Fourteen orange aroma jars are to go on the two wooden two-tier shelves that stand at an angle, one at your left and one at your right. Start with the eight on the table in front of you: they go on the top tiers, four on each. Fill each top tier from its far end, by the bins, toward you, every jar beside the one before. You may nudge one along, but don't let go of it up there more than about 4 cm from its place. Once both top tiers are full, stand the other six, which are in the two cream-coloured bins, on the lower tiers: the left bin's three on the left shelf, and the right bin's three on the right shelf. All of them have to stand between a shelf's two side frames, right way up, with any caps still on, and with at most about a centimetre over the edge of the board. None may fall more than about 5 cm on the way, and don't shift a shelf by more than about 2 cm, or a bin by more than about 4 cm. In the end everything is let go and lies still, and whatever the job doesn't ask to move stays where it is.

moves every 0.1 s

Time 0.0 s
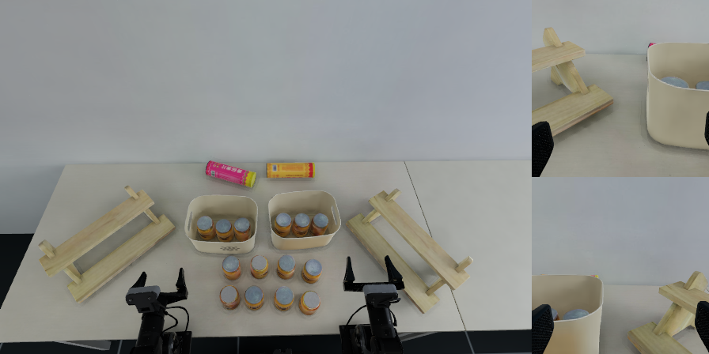C556 R578714319501501600600492499105 L424722313494527596599492509106

R495502502496497500500 L504501500498503500500
R489504504493494500500 L508502501496505500500
R481506506488490500500 L514503501493509501500
R476505507485488500500 L518503502491511501500
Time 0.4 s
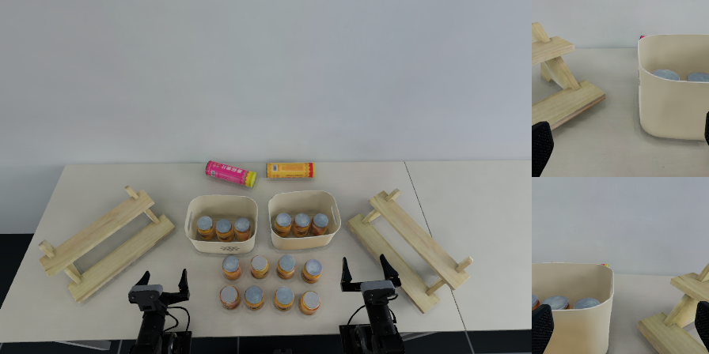C556 R574716320494511599599492507105 L427723314500532595600493503106

R472507506483486499500 L521503501490513502500
R470508506483486498500 L522504501489514502500
R469510505482485497494 L523505500488514503494
R468511504482485496494 L523505500488514503494
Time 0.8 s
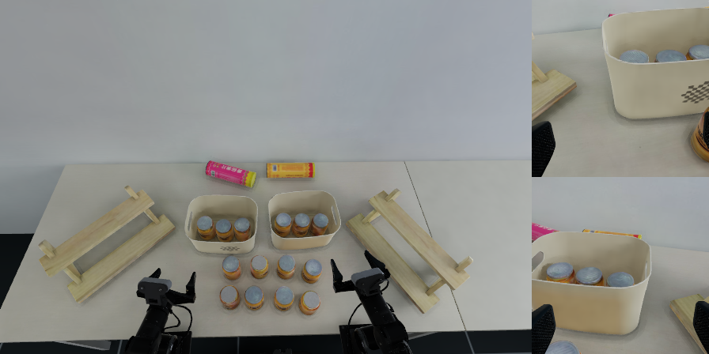C556 R565720321478531593597493525101 L434725314513543589599495487102

R467512502482485496495 L523504500488514504495
R466513500483485495500 L524504500489514505500
R466513498483485495500 L524505499489515505500
R466513496484485494500 L525506497489515506500
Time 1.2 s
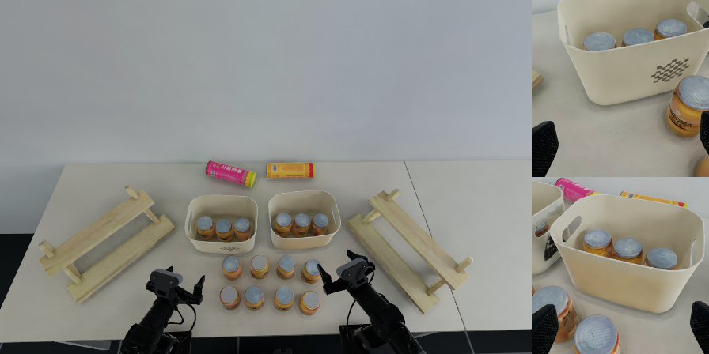C556 R554725320465550579590495544098 L442727315525555580596498472099

R467513494485485493500 L525506496489515507500
R467513493485485492500 L526507494488514506500
R467514491486485491495 L525507493488514507494
R468515489486484491495 L524508493488513507494
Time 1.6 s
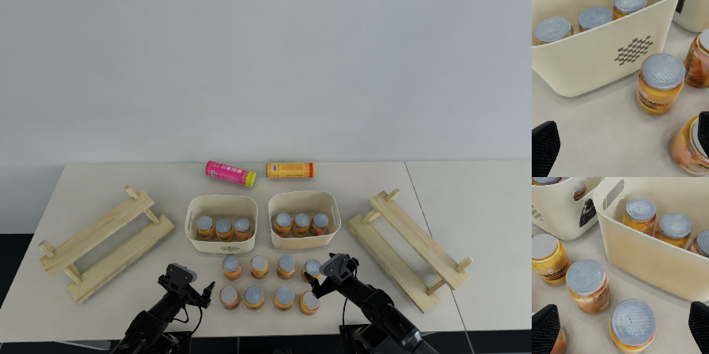C556 R544730316458566562580496560095 L452730313533567566590500456095

R469516487487484490495 L524509492489512507495
R468517485487483489500 L525509491489512507500
R468517483488483489500 L524510490489512508500
R470517482488483488500 L524510489489512508500
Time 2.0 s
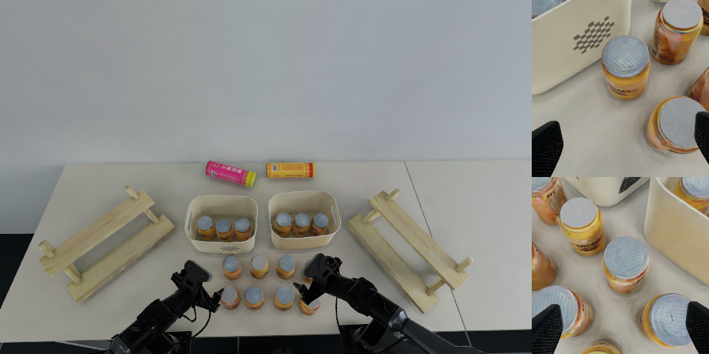C556 R535736311457580543567496574091 L460733311536578552582501443091

R472518480489483488500 L522510489490511508500
R476517480491485488500 L520509489491509507500
R482512485493489491500 L514506492493506505500
R486511487495491492500 L511505493494504504495
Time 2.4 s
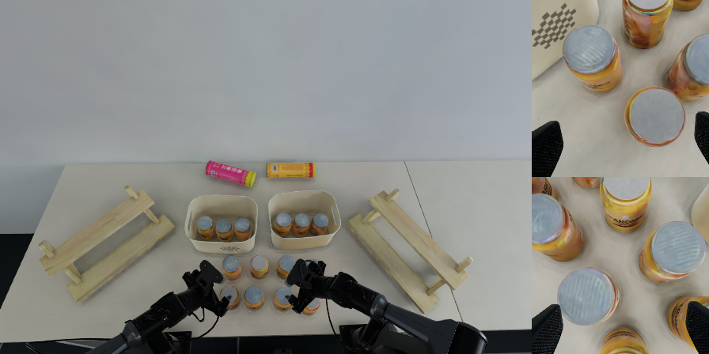C556 R528741305463589527554497584091 L467736308534584541576501435090

R488508489496491494500 L510504494495503503495
R489508490496491494500 L509504493496503503500
R492506493497494495500 L507503495497502502500
R492505493498495496495 L506503496497501502500
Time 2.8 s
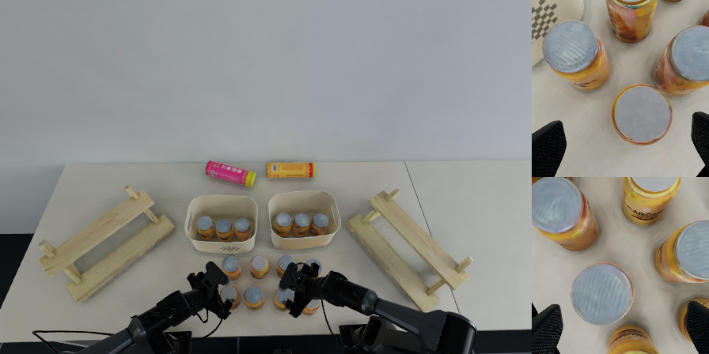C556 R526744302466592521546497589090 L469738306534587537573500432087

R493504493498495497495 L506503497497501503500
R493504494498495497500 L506503497497502503500
R495503496498496497500 L504502497498501502500
R494503495499496497500 L504502497498502502500
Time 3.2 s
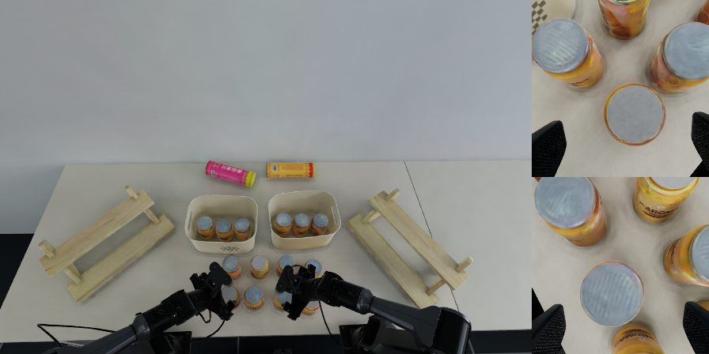C556 R525745300469593518542497591087 L471739305532588534572500431087

R494504494498496497500 L506503496497502503500
R495504495499496498500 L505502497498502503500
R496502498499498498500 L504501498
R497501499 L502500499
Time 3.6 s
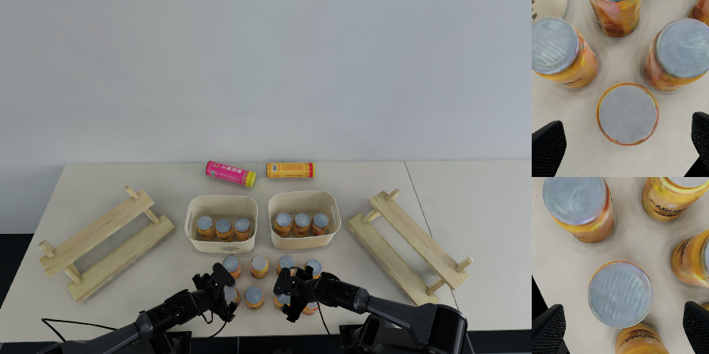C556 R524746299470594516540497592087 L472740304532589532571501429087

R498500499
hold
hold
hold
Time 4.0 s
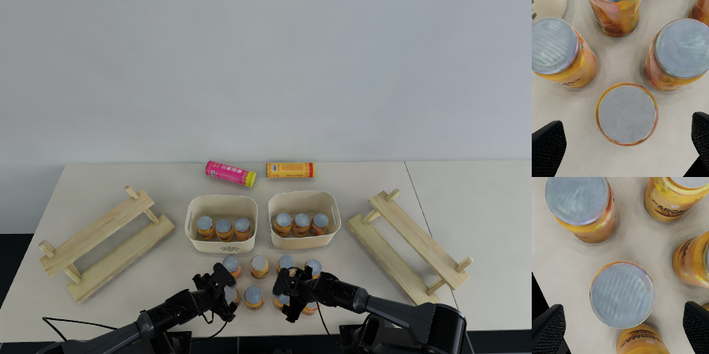C556 R523746298470594515539497592087 L472739304531589532571501429087

hold
hold
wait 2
R497512502 L501513502
R494524503 L503525504
